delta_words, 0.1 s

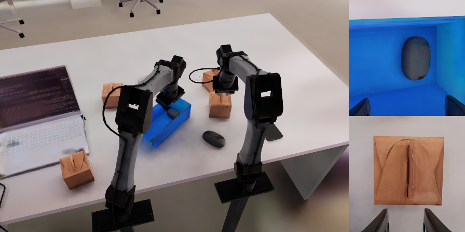R 205 786 884, 1 94 34, 100 1 -5, 33. L -23 813 843, -2 96 28, 65 -20 73, 64. Camera 938, 0 73 69, 100 1 0

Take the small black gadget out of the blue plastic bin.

R right 0 close 1 L right 13 up 2 away 35 tipaway 3 cw 1 tipleft 1 open 2
